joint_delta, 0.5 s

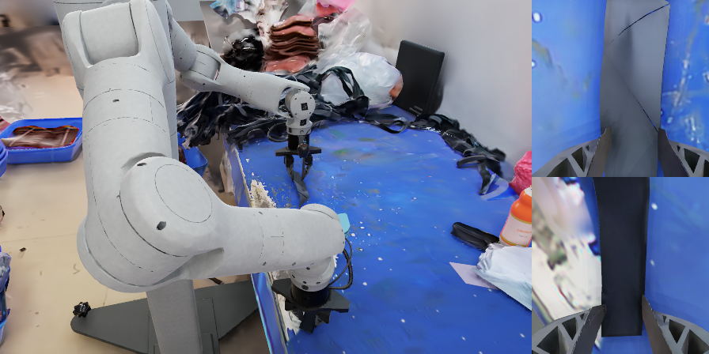R joints -80 -19 38 -103 24 43 28, 273 -302 14, 7 12 -99, 83 -56 0, 31. L joints 59 -53 -42 -70 27 14 -72, 415 227 12, -1 -14 -99, -100 7 0, 33. Camera 75 -765 683, 19 82 -54, 97 -23 0

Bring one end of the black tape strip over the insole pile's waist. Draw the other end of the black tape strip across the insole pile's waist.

R741441338465177608819469 L495518495452496527471467
